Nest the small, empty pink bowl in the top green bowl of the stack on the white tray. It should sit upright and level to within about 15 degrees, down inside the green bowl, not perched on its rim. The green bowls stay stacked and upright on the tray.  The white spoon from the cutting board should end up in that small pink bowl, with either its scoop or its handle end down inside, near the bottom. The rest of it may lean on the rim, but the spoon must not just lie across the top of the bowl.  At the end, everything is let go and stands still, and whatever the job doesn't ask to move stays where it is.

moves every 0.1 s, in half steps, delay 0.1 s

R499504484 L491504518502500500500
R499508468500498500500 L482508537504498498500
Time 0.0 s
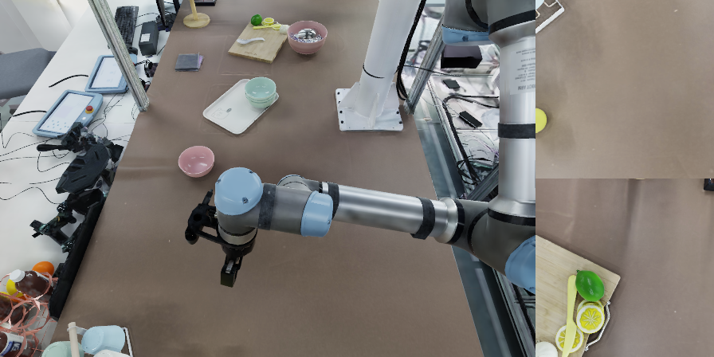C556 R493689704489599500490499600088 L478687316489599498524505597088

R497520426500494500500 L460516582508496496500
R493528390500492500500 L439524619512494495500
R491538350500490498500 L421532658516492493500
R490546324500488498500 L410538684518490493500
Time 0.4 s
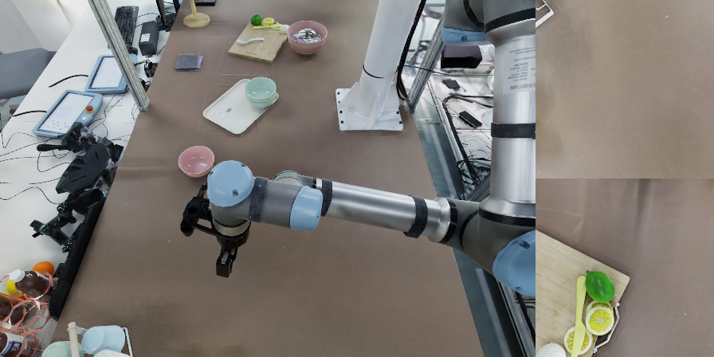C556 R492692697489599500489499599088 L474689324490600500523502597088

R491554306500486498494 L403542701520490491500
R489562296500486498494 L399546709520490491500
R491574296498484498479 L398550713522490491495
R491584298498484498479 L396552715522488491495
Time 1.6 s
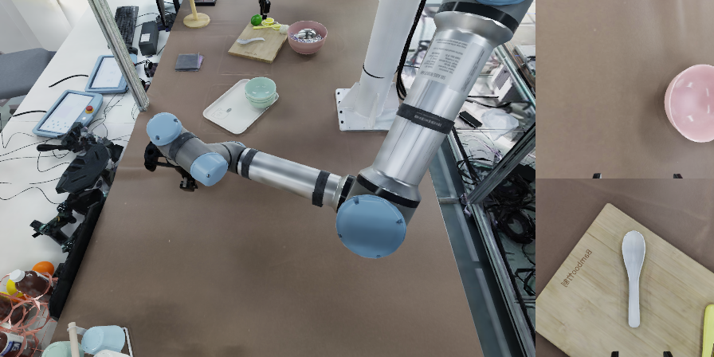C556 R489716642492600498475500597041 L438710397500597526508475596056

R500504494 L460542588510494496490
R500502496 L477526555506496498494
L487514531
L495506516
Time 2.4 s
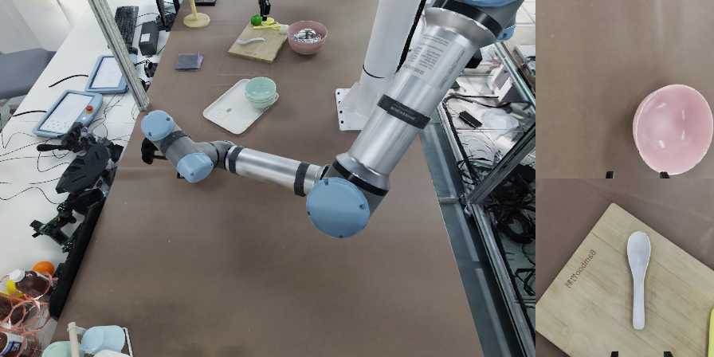C556 R489717641492600498474500597041 L432717410501595531504469595040

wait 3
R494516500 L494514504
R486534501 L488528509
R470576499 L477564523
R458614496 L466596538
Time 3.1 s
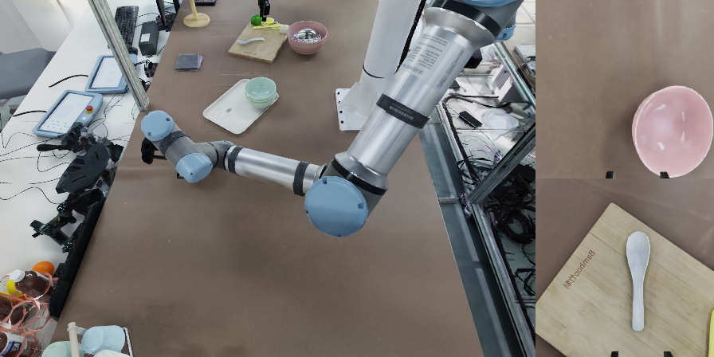C556 R489718641492600498474500597041 L431718411501595531504469595040

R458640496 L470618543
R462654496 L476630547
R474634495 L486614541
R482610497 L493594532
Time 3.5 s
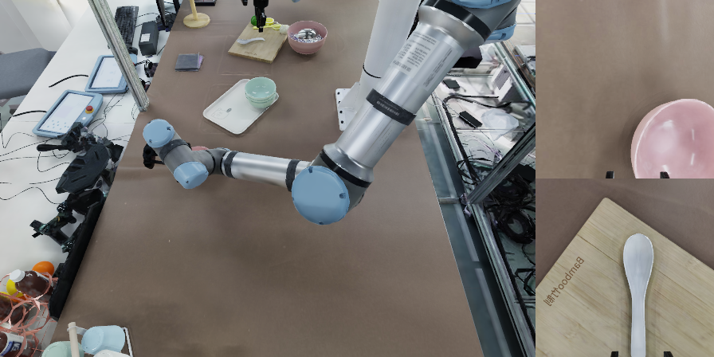C556 R484733641492600498474500597041 L428731416501595530504470595040

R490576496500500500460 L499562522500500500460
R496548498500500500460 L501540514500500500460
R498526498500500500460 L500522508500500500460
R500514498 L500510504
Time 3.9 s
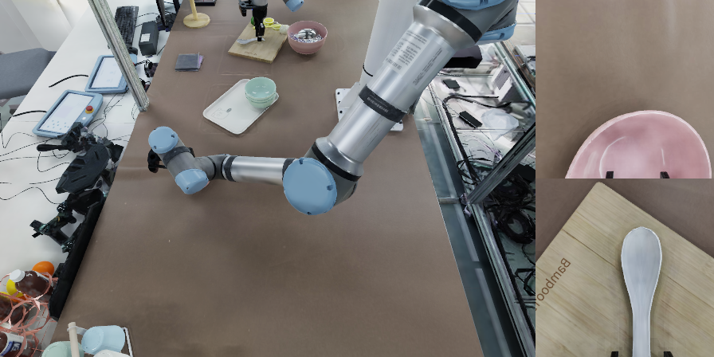C556 R482744641492600498474500597037 L427740419501595530504470595034

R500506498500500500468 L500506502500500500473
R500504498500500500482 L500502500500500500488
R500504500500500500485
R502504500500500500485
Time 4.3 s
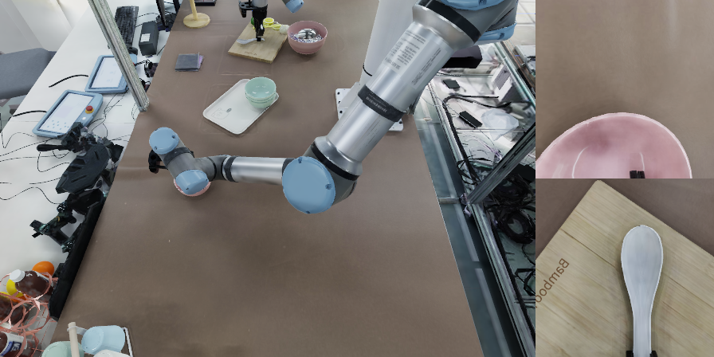C556 R482745641491600498474500597016 L427741419501595530504470595000

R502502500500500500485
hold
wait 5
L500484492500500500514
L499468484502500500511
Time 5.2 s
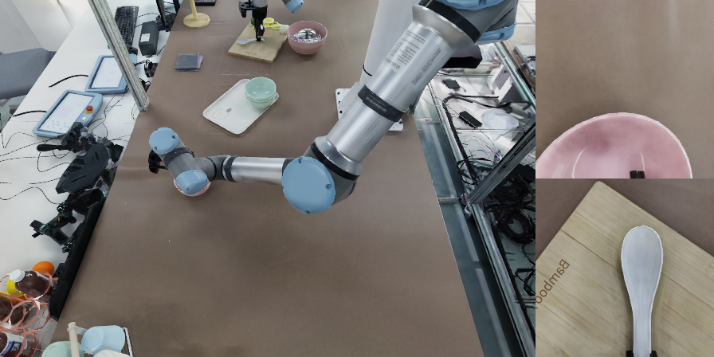C556 R482745640491600498474500597016 L427741419501595530504470595000

L498440452502500500534
L496416422500500500534
L496428378500500500529
L497446340500500500528
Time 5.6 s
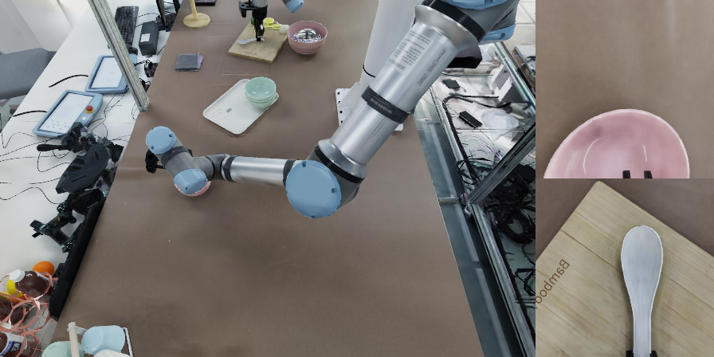C556 R482745640491600498474500597016 L427735415502595531505469595018

L498502370500500500516
L500550412500500500506
L502568454
L501572482
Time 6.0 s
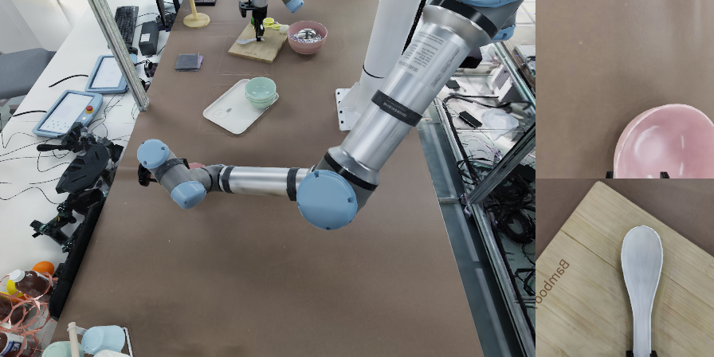C556 R482745640491600498474500597016 L427733400502595531505469595040

L502554500500500500460
L500536504500500500460
L500520504500500500460
L500512504
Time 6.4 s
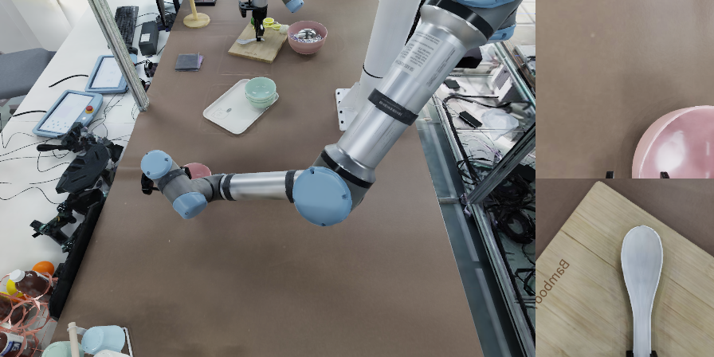C556 R482745640491600498474500597016 L427740398501595531505469595034

L500506502500500500473
L500504502500500500489
hold
hold
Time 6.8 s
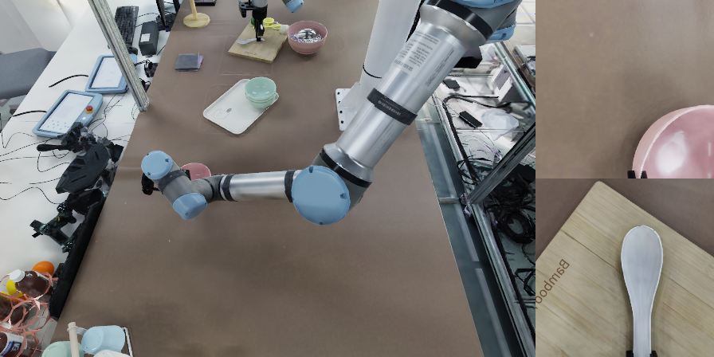C556 R482745640491600498474500597016 L427741399501595531505469595004

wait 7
R502486500 L506486506
R502468500 L509468512
R502426500 L517424527
R500386500 L524386539
R507356474502500496490 L535350558
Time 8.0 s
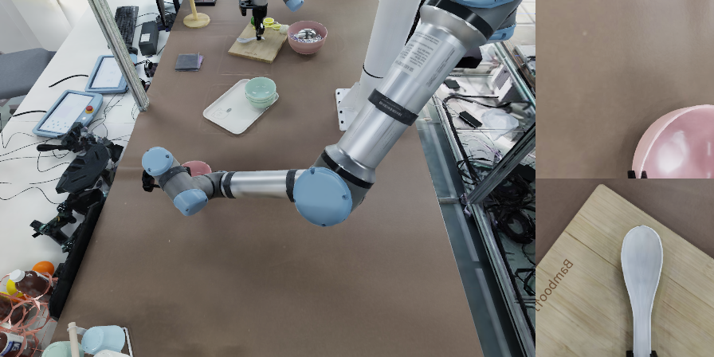C556 R482741640491600498474500597016 L428737401502595531505469595004

R512338447502500492490 L546330576
R524352403503500484490 L565348609
R530372364505500478490 L580372636
R538396334507500474490 L596414662
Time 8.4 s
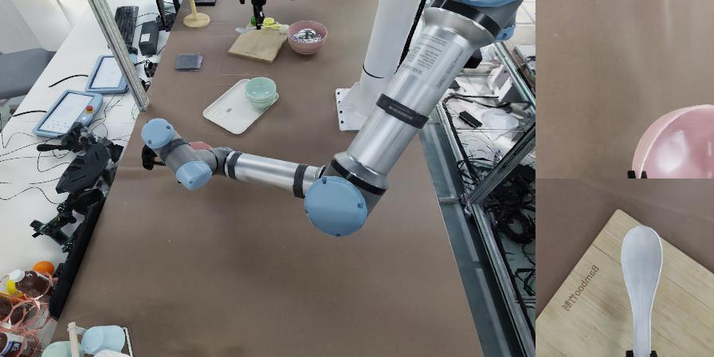C556 R483724634495600499474500597016 L432719410502595531505469595004

R542416316507500472490 L606450679
R545430312507500472490 L611474689
R544440316507500472490 L613488695
R539452348507500478490 L613496697
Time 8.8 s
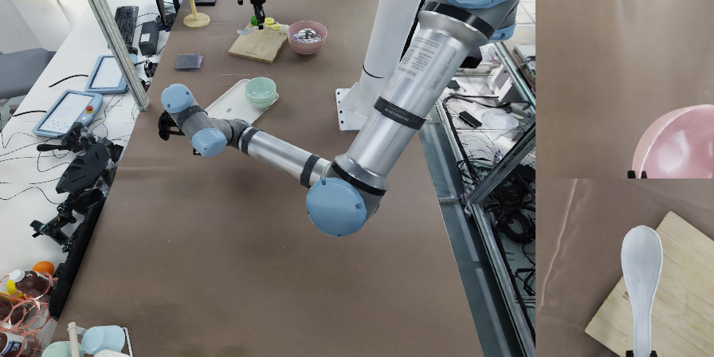C556 R487713614506600502474500597016 L444712431502595531505469595004

R532462376505500482490 L613498701
R522474417503498488490 L613498701
R514482449502500492490 L613498701
R509490472 L613498701
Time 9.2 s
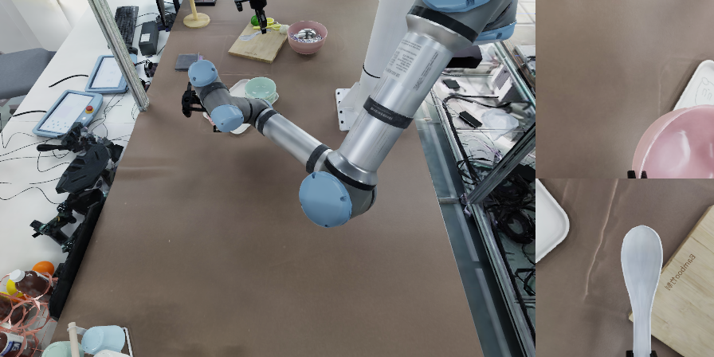C556 R491709598514599504474500597016 L457712455502595531505469595004

R505494488 L613498701
R504498494 L613498701
L613498701
L609498693
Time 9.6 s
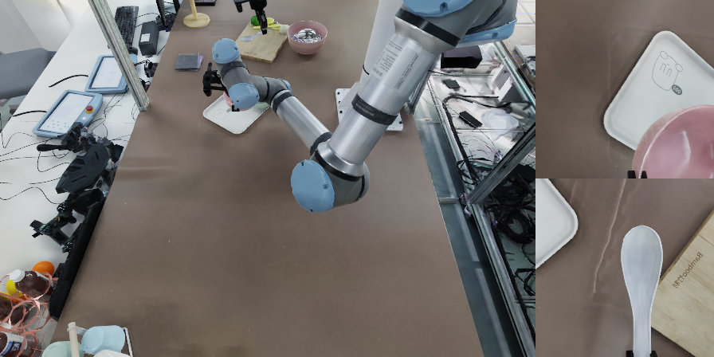C556 R492708595515599504474500597016 L471712480502595531505469595004

L605498685
L587498654
L572498625
L548498584
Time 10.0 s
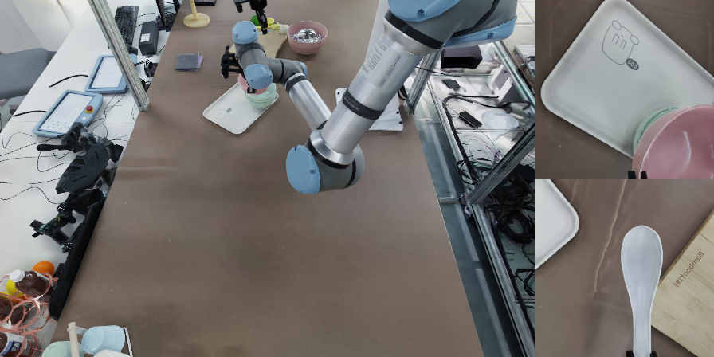C556 R492708595516599504475500597016 L483712502501595531505469595004

L528498549
L515498525
L507498512
L504498504
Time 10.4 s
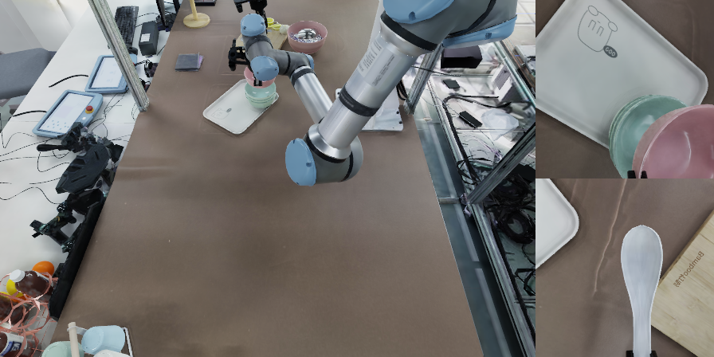C556 R492708595516599504475500597016 L488712510501595531505469595004

L502500502
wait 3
L494516500
L490534502
L490566502
L490594502
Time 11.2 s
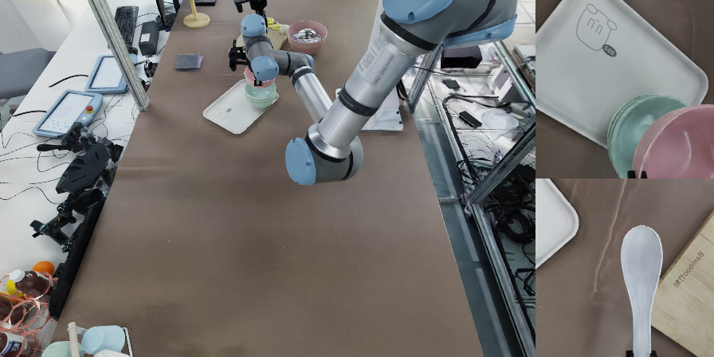C556 R492708595516599504474500597016 L488714510501595531505469595004

L494592500
L496582498
L498560496500500500518
L498540496500500500518
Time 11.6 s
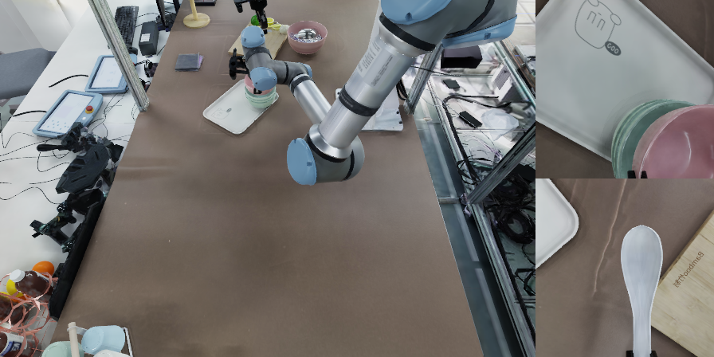C556 R492708595516599504474500597016 L487724511501595531505469595004

L500524496500500500518
L500514496500500500518
L500508496500500500508
L500506496
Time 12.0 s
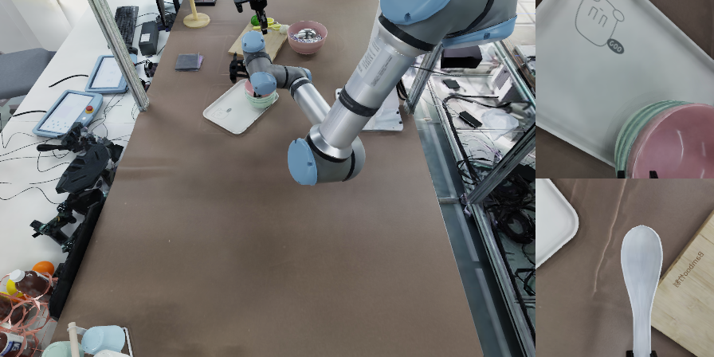C556 R492708595516599504474500597016 L487727511501595531505469595022

L500504496
L500504498
hold
hold
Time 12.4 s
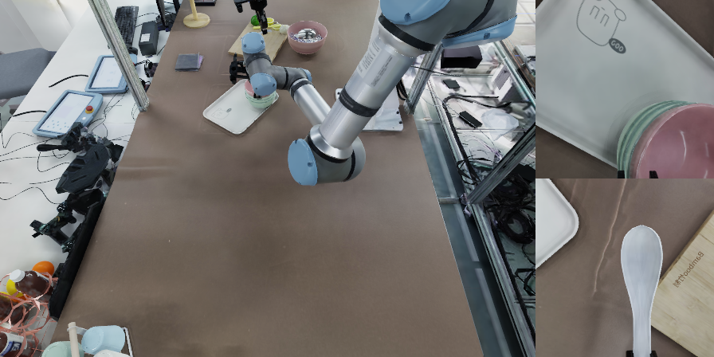C556 R492708595516599504474500597016 L487728510501595531505469595022

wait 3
L500478494
L499458488
R503498480500500498490 L500412464
R508498458502500494490 L497372440
R518496407503500486490 L503362394500500500522
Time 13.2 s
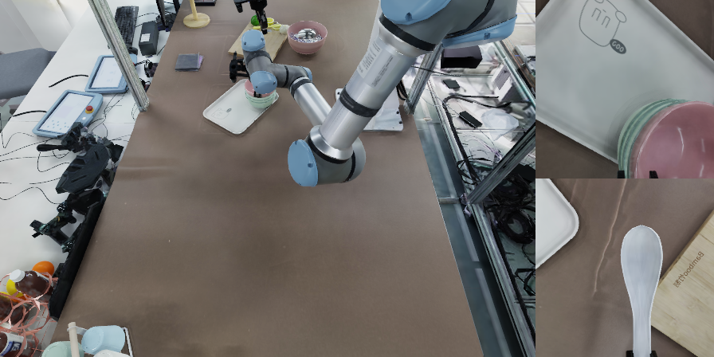C556 R492708595516599504474500597016 L487723509502595531505469595022

R528496363505500480490 L509364351500500500522
R536494320507500472490 L516380315500500500540
R540494292509500468490 L521394293500500500540
R546492274510500465490 L522406287500500500540
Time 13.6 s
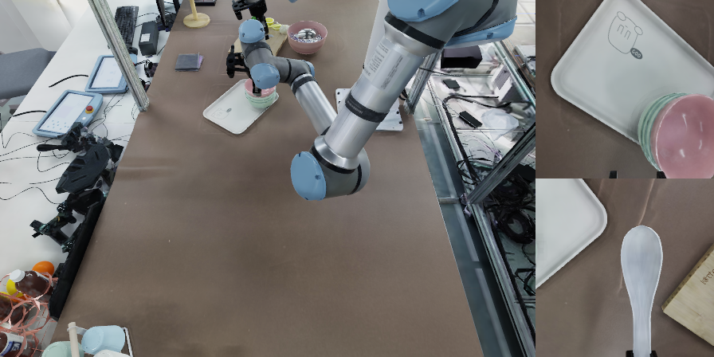C556 R494707580523597506474500597016 L488708493502595531505469595039

R547490264510500465490 L524414287500500500537
R547490266510500465490 L522430319500500500532
R547488270510500465490 L519444351500500500526
R541490306509500472490 L513462401500500500516
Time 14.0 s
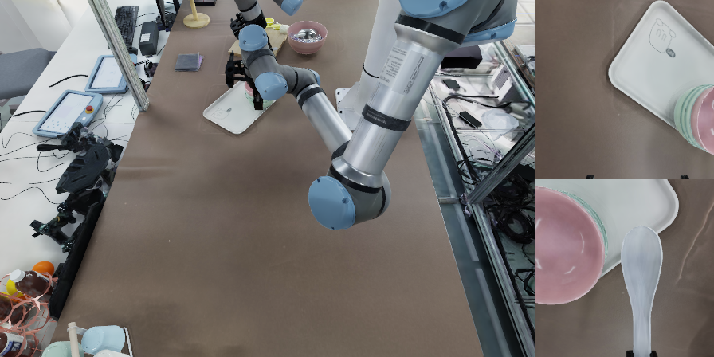C556 R499706553537593510474500597016 L490698468502595531505469595076

R535492342507500476490 L507474440500500500508
R525494395503500484490 L505484468
R517496435502500490490 L501490484
R510498465 L500494492
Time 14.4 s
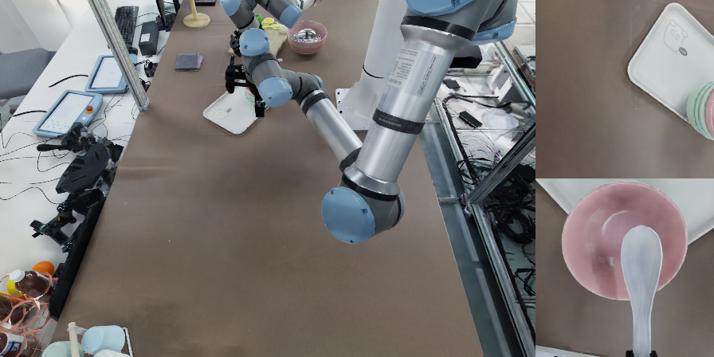C556 R503705533546588513474499597016 L491694459502595531505469595088

R505500482 L500496496
R504500490
R502502496
hold
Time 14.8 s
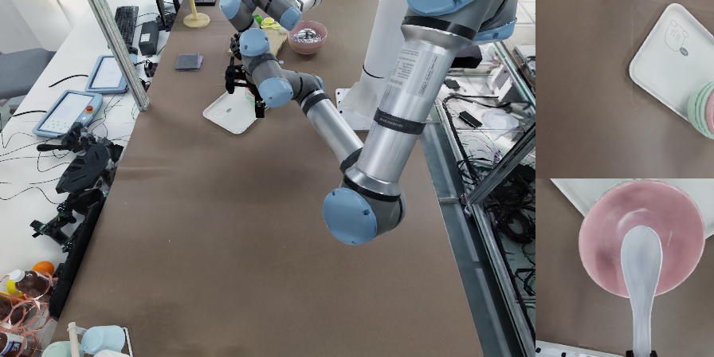C556 R504705530548587513474500597016 L491694458502595531505469595088

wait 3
R498520506
R496540510
R496576510
R496606510500500502490
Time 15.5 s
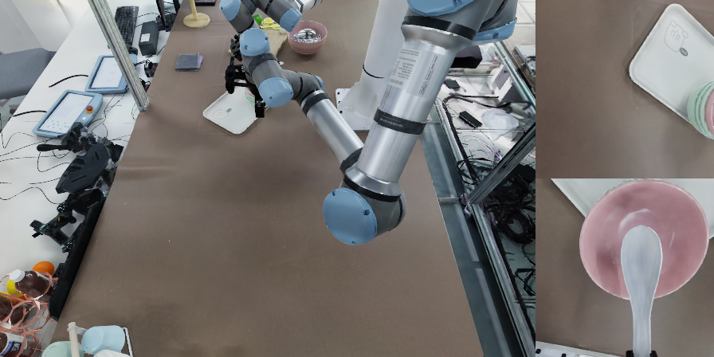C556 R504707530548587513474500597016 L491694458502595531505469595088

R498604508
R498592506
R500564506500500502521
R500542504502500500521
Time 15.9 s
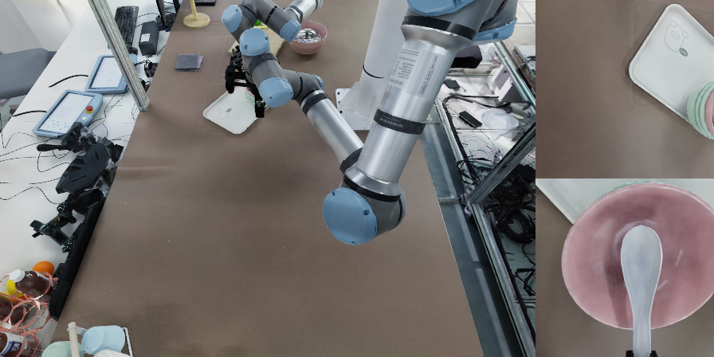C556 R504718530547587512474500597016 L491694458502595531505469595088

R500524504502500500521
R500512504502500500521
R500506502500500500520
R500504502
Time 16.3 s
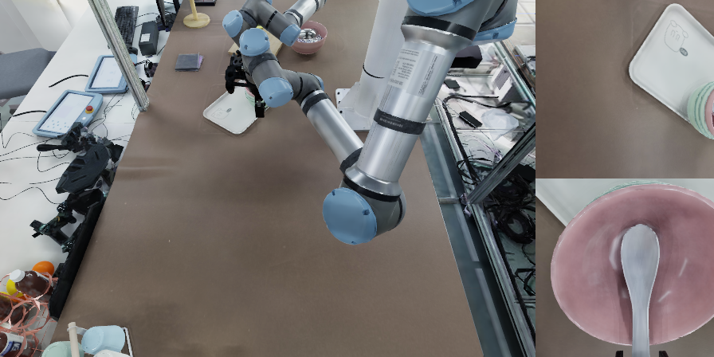C556 R504722531547587513474500597035 L491694458502595531505469595088

hold
hold
hold
hold
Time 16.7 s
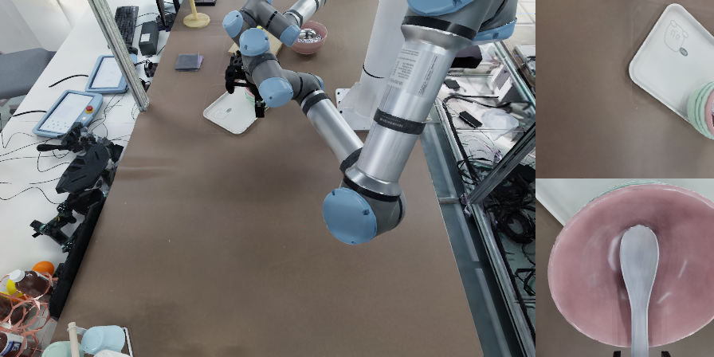C556 R504722531547587513474500597037 L491694458502595531505469595088

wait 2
R496478498
R492460496
R482414505
R471372513
R471370569500500502518
R474382621500500502518
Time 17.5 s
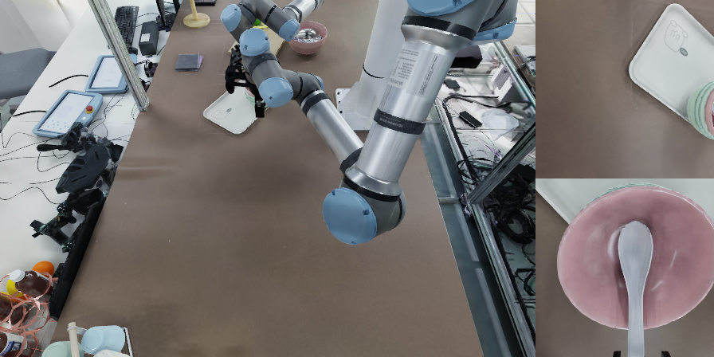C556 R502715532547587513474500597037 L491694458502595531505469595088

R480402669500500502533
R485422705500500500533
R490434713500500500538
R492442715500500500528
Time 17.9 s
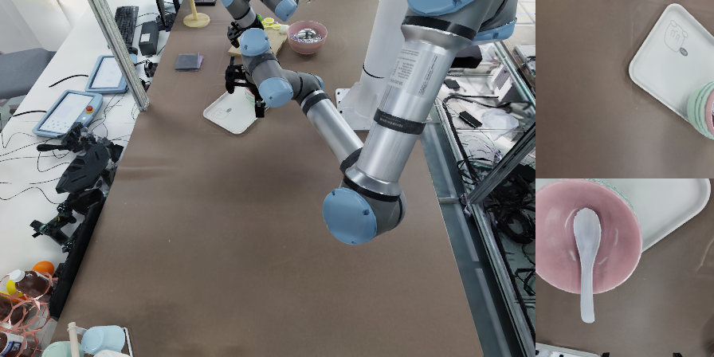C556 R500702549547588513474500597059 L491694458502595531505469595088

R494452680500502500525
R495462648500502500518
R497474600500502500511
R497482562500500500505
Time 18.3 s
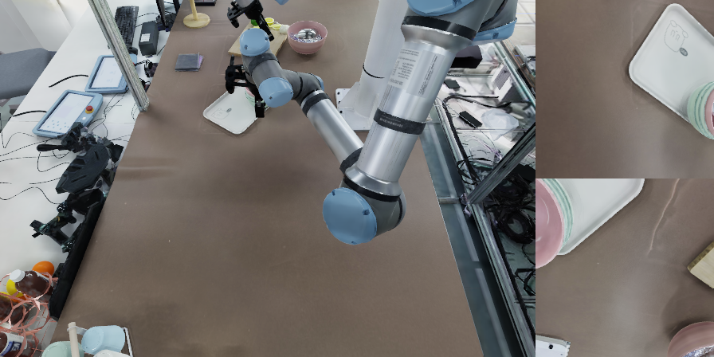C556 R499696572547587513474500597085 L491694458502595531505469595088

R498490534
R499494518
R498496508
R498496506
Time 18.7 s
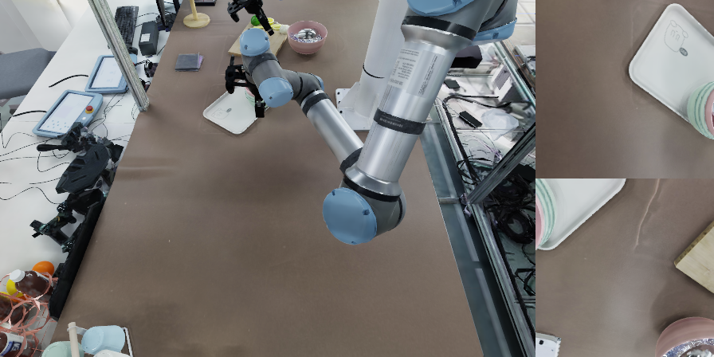C556 R499695577547587513474500597088 L491694458502595531505469595088

R498498504
R498498502
hold
hold
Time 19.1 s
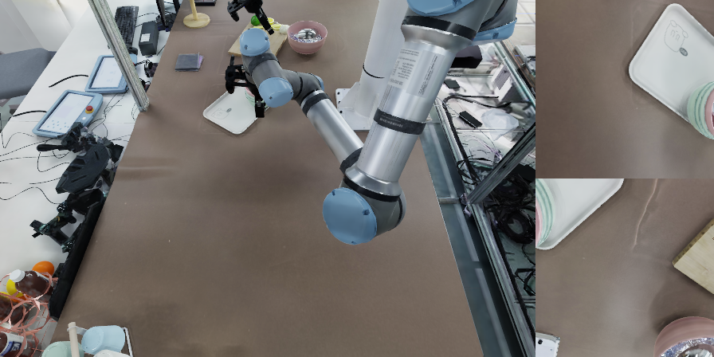C556 R499694578547587513474500597088 L491694458502595531505469595088

hold
hold
hold
hold
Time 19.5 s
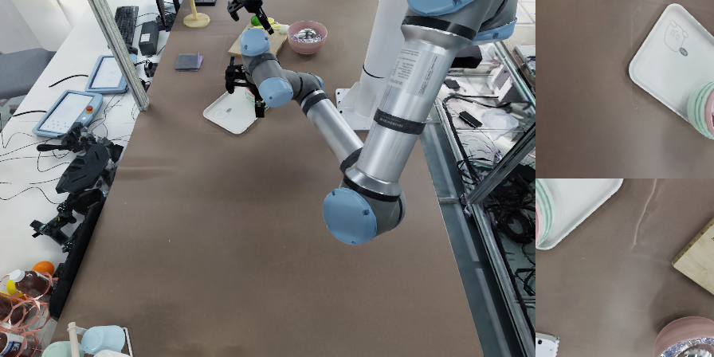C556 R499694578547587513474500597088 L491694458502595531505469595088

hold
hold
hold
hold
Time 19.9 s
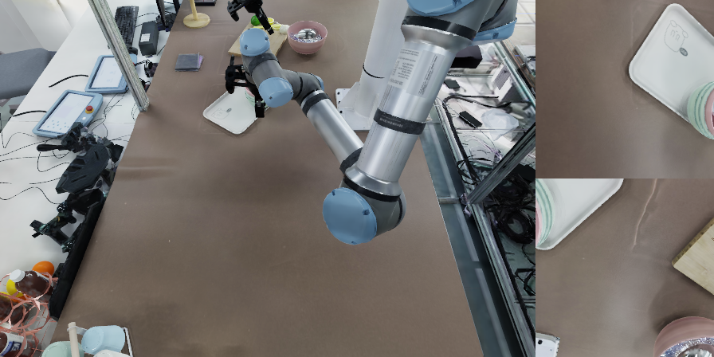C556 R499694578547587513474500597088 L491694458502595531505469595088

hold
hold
hold
hold
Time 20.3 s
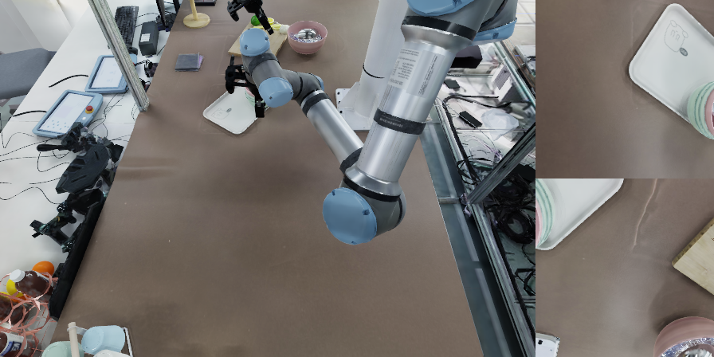C556 R499694578547587513474500597088 L491694458502595531505469595088

done
